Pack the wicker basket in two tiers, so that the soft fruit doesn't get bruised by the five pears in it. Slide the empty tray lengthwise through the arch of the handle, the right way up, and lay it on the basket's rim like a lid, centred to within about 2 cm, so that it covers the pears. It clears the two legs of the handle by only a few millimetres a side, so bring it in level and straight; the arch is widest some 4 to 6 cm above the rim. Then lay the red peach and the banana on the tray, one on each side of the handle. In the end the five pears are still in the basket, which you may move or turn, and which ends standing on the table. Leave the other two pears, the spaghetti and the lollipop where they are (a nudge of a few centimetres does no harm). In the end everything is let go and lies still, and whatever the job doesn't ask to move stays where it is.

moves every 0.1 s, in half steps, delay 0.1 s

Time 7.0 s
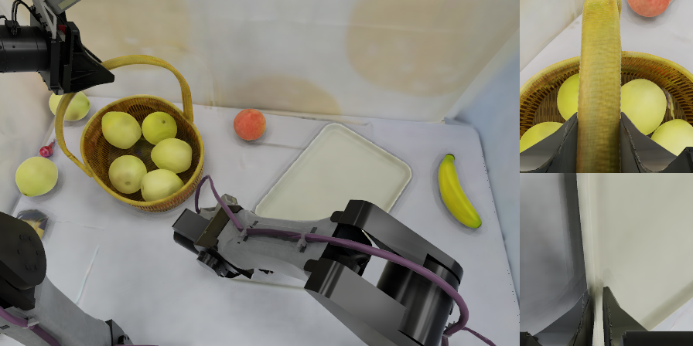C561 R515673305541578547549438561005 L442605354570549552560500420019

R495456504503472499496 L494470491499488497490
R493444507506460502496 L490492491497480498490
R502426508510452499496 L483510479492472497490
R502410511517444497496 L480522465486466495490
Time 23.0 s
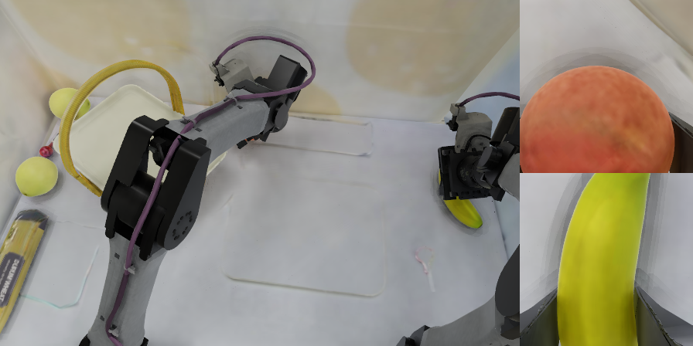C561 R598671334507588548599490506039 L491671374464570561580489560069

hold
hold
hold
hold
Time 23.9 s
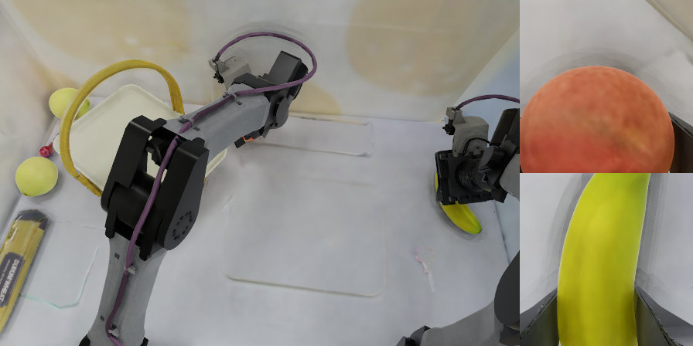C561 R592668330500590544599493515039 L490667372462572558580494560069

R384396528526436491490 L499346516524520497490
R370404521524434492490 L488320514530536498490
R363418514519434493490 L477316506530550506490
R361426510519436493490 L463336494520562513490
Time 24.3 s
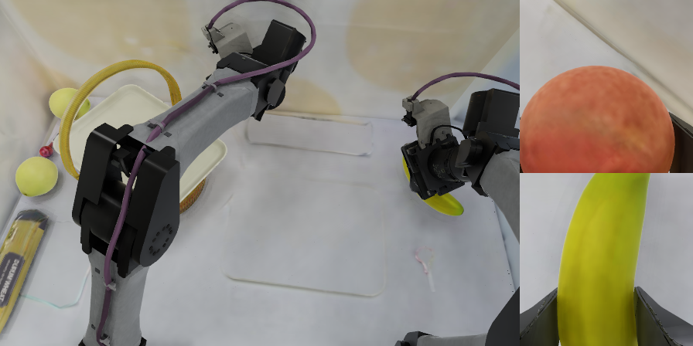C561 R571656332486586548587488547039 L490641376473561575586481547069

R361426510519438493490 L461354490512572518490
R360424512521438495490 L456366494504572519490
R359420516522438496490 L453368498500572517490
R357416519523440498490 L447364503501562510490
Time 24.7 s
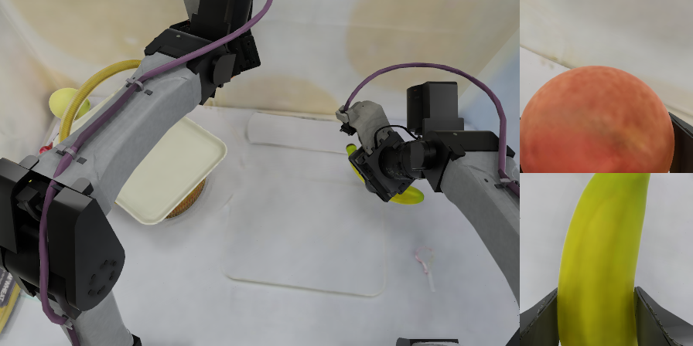C561 R547651330471586542565485575039 L478620377491557582597488519069

R358416518520440499490 L441348509505554503490
R356418516519440501490 L424356509510542499490
R355428515516440498490 L412380516509534497490
R352434511514438500490 L398442516501530498490
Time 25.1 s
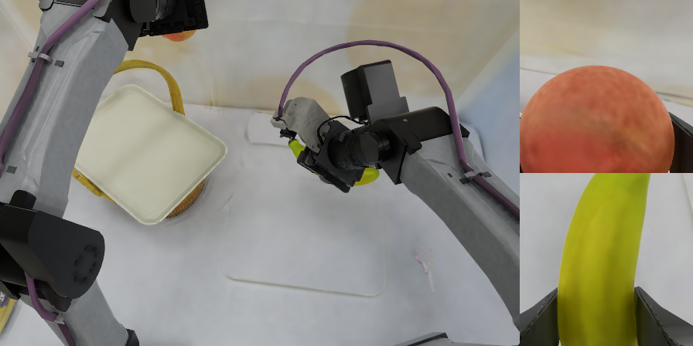C561 R523641330459585534536480591039 L460596378502555584599490504069

R350434512514438500490 L390482520499530497490
R348440511513438502490 L389522514497538498490
R345444509512436503490 L392540509497544498490
R344458506511436505490 L405562501492554497490
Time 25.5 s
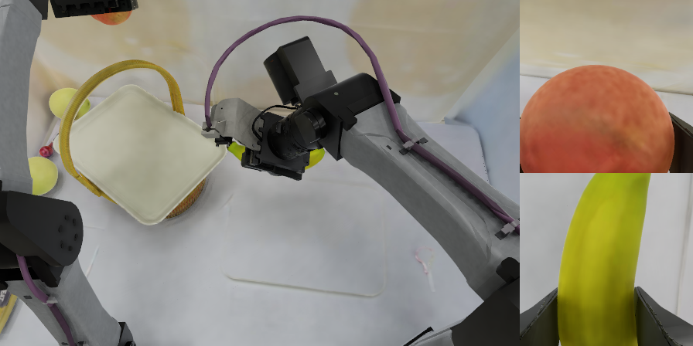C561 R498635330452585520503479598039 L435597381508556582600491496069

R342468505510436507490 L417582495491562496490
R343484500508434510490 L448594491490570493490
R341498499507434512490 L469592489491574492490
R362514497507436514490 L507584486493576488490
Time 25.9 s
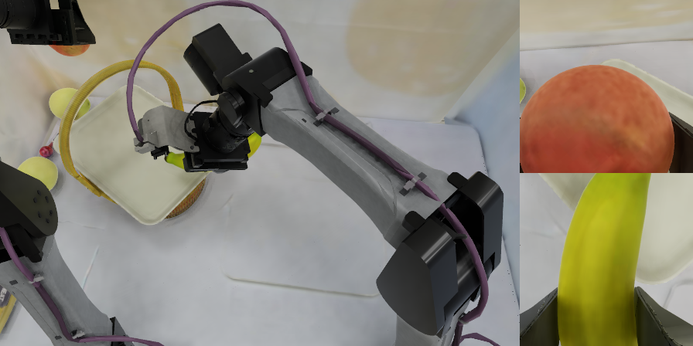C561 R473636329448585502470480593039 L418615377528567568596485475069

R382524496506440516490 L529580486497576486490
R423524496505450518490 L551580481498570482490
R447522500505460518490 L560580483499564480490
R467514502506474516490 L558566486502548482490
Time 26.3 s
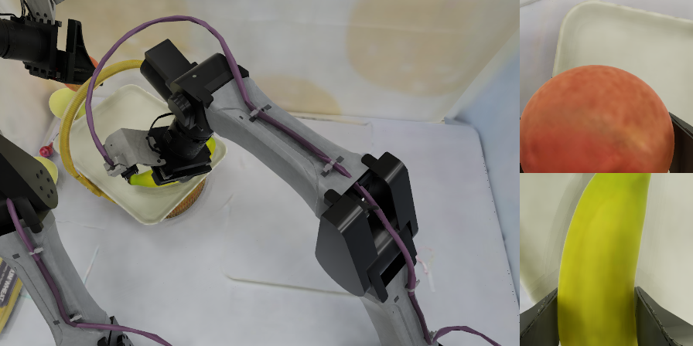C561 R461645328446583486448480583039 L421632371552571547582474449069

R475510505507484514490 L557554490506534484490
R484504502503490509514 L552538491508520488490
R492500497501494506507 L551514489507512490490
R491492499501496506516 L544478491514504493490
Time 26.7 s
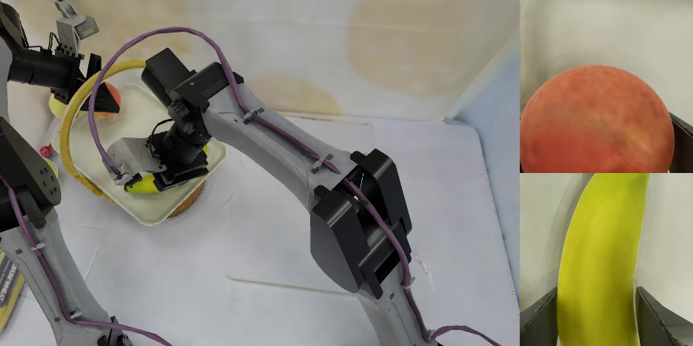C561 R458647329444581485444476579048 L425647369559571538575469441069

R493492500501498506509 L539462495516500494490
R507466500501498506507 L534466492513496495490
R522440500 L534478492509494494490
R535404502501498506510 L533494491504496491490
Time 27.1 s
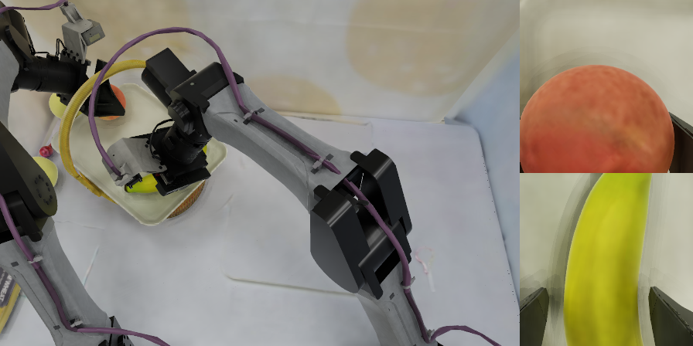C561 R460647327445582482443479579057 L426646370556569546577477440069

R542368514508500510510 L530502491499498490490
R535366519511500512511 L526496493501500491514
R528380519513498513506 L525486495501502491508
R512418515513498513500 L522480496502502494505
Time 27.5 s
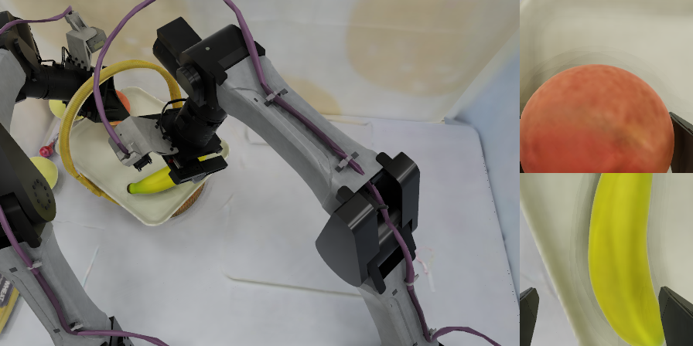C561 R467630327445582482443479580071 L427649369556568546577476442079

R498460513509498511500 L521478497502502494500
R499486509504500505500 L521478497502502494500
R498486506 L521478497503502495500
R498486506 L521478497503502495500
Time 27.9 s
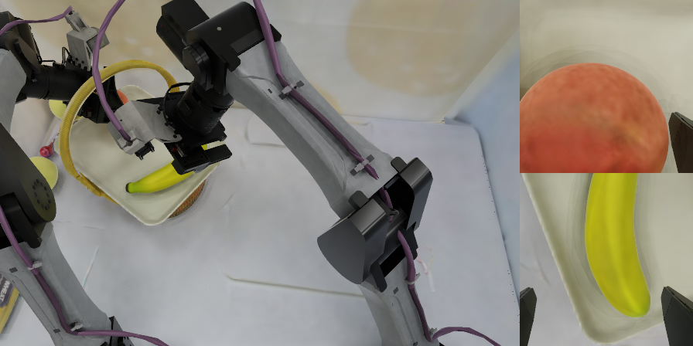C561 R468626328444581483443477579071 L428649369556568546577475442077

R498486506 L505456489503502495500
R498486506 L484438484502502494500
R498488506 L459412482505502496508
R498488506 L436394491513502502508
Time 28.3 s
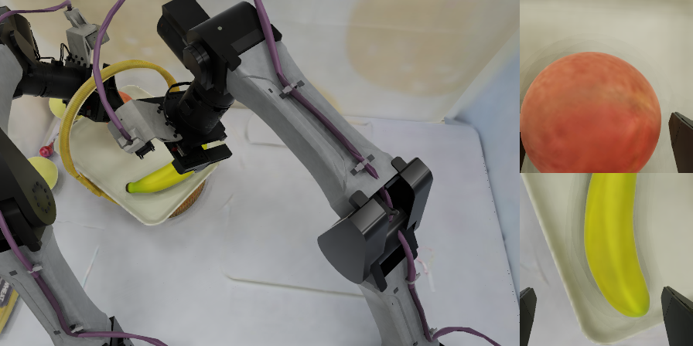C561 R468626328443580483443476579071 L429640364560568542576470442080

R499490504 L431412495515502503507
R499492502 L440440500512502503500
L458488508
L471518514
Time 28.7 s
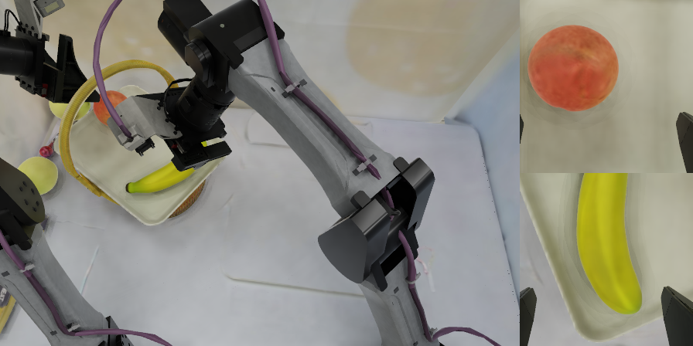C561 R467625329442580484444475579071 L422623361558566547577475441086

L481528514
L483526510
L484522509
L484522509
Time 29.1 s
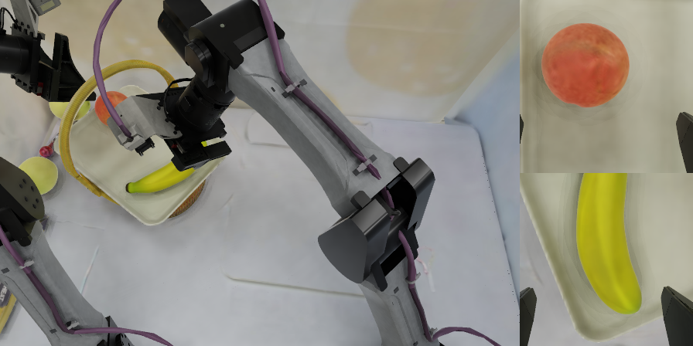C561 R467625329442580484444474579071 L421624362558566547576476440086

L486520507
L492512504
L496502502
hold
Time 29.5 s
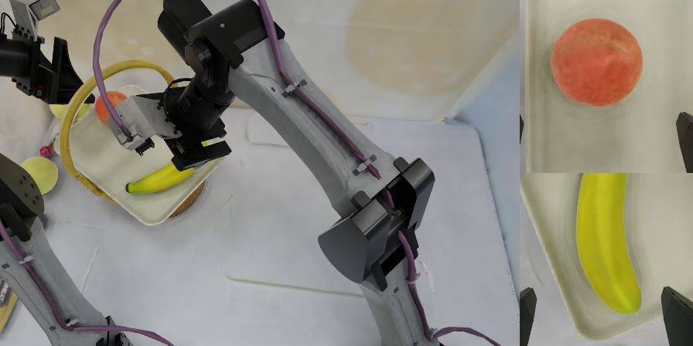C561 R467625329442580484444474579071 L419627363559566547576474440086

hold
hold
hold
hold
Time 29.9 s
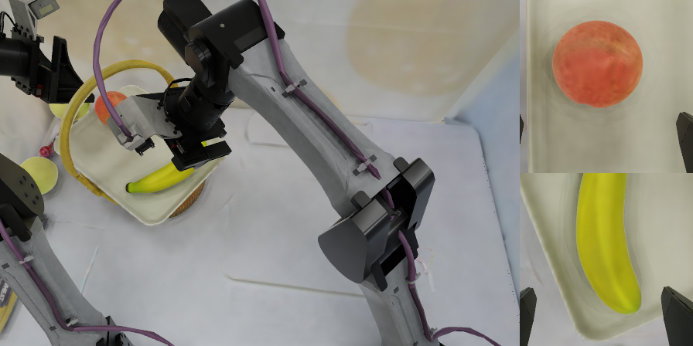C561 R467625329442580484444474579071 L419626363559566547576475440086

hold
hold
hold
hold
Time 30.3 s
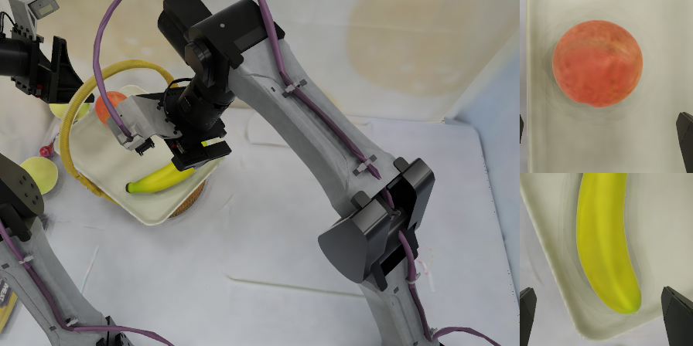C561 R467625329442580484444474579071 L419626363559566547576475440086

hold
hold
hold
hold
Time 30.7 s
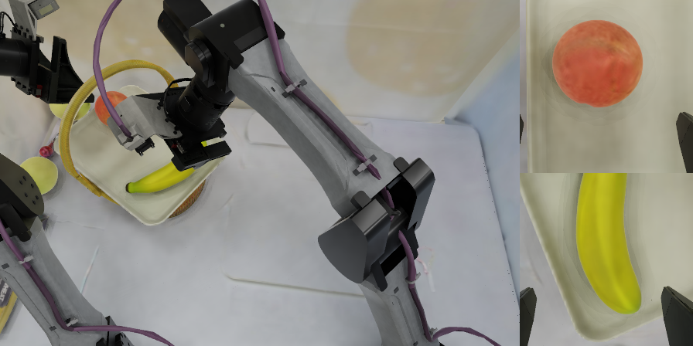C561 R467625329442580484444474579071 L419626363559566547576475440086

hold
hold
hold
hold
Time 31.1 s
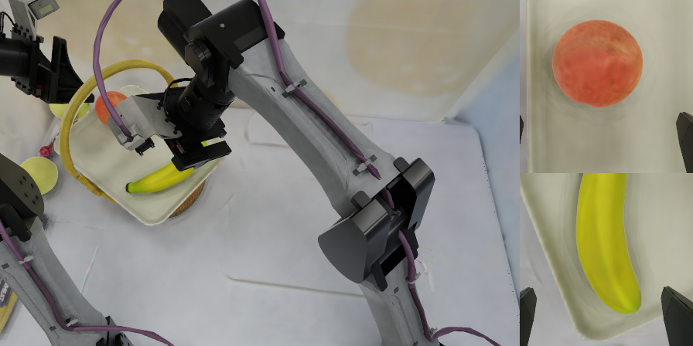C561 R467625329442580484444474579071 L419626363559566547576475440086

done
